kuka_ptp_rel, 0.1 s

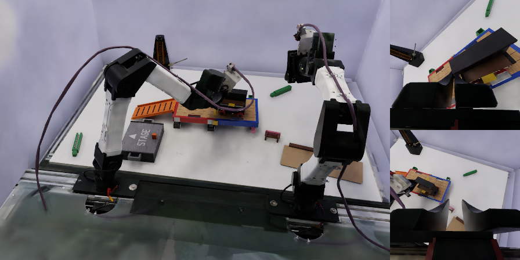R joints 1 63 59 -22 -19 -9, 346 -254 260, 85 32 -42, 36 -93 0, 33. L joints -49 107 61 23 -31 16, 397 -3 119, 91 -25 -33, -39 -80 -46, 0. Camera -714 -79 863, 77 11 -63, 14 -99 0

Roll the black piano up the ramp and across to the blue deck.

R: GRIP(34.0)
L: PTP_REL {A1 -0.18, A2 0.35, A3 0.52, A4 -0.21, A5 -0.25, A6 -0.06}
